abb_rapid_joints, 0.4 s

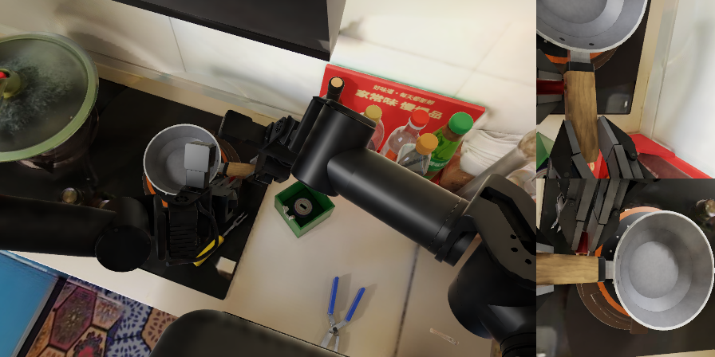R joints 109 -179 -86 -68 -37 44 36, 446 156 137, -1 43 -90, 99 10 3, 30. L joints 134 117 83 -120 92 -13 54, 403 199 115, 69 -6 -72, 9 -98 16, 14. Camera 148 22 886, 36 13 -93, 34 -94 0
T_ROB_R: MoveAbsJ [109.3,-178.7,-85.6,-68.3,-37.3,44.2,36.5], vmax, fine, tool0;
T_ROB_R: g_MoveTo 29.8;
T_ROB_L: MoveAbsJ [134.3,117.5,83.0,-120.5,92.3,-13.3,54.5], vmax, fine, tool0;
T_ROB_L: g_MoveTo 13.8;

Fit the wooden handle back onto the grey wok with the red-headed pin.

T_ROB_R: MoveAbsJ [109.6,-178.5,-85.5,-68.8,-37.8,44.3,36.6], vmax, fine, tool0;
T_ROB_R: g_MoveTo 0.0;
T_ROB_L: MoveAbsJ [134.3,116.8,83.4,-120.5,92.4,-13.9,53.1], vmax, fine, tool0;
T_ROB_L: g_MoveTo 0.0;
